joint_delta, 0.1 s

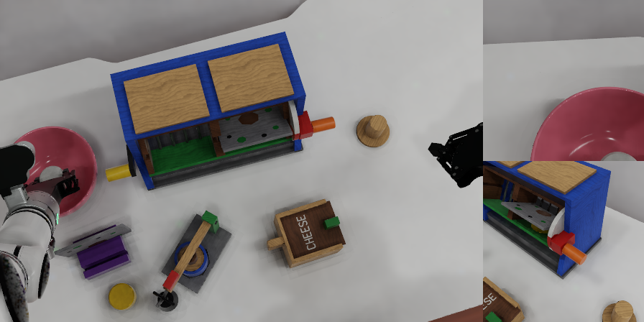R joints 22 42 21 104 21 7 -129, 340 -268 173, 51 43 -74, 65 -76 0, 0. L joints -83 -93 52 -67 25 18 -26, 493 273 66, 55 0 -84, 0 -100 0, 40. Camera 179 64 947, 28 -9 -96, -30 -95 0

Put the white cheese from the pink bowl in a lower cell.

L392540523330457554513487
